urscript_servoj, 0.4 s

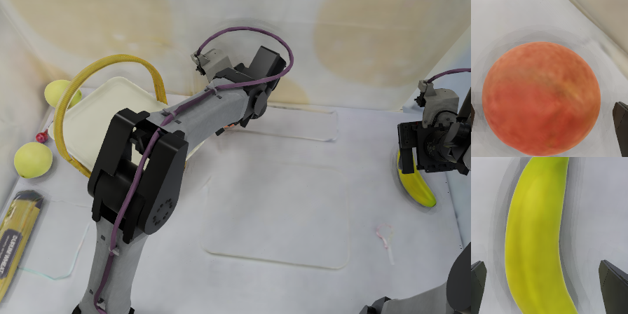R joints -26 95 61 -26 -9 -28, 342 -382 64, 52 -7 -85, 6 -99 12, 71. L joints -32 129 103 -38 -40 -64, 482 34 52, 62 38 -69, 62 -77 13, 86. Camera 5 1 700, 48 2 -88, 2 -100 -1
servoj([-0.4492, 1.6503, 1.0599, -0.4505, -0.1596, -0.4961]) # right
rq_move(48) # right
servoj([-0.5532, 2.2586, 1.7894, -0.6650, -0.7031, -1.1222]) # left
rq_move(3) # left

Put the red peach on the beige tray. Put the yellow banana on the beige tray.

servoj([-0.4479, 1.7374, 0.9903, -0.3329, -0.1659, -0.5013]) # right
rq_move(70) # right
servoj([-0.5220, 2.3055, 1.7821, -0.6021, -0.6658, -1.0739]) # left
rq_move(2) # left
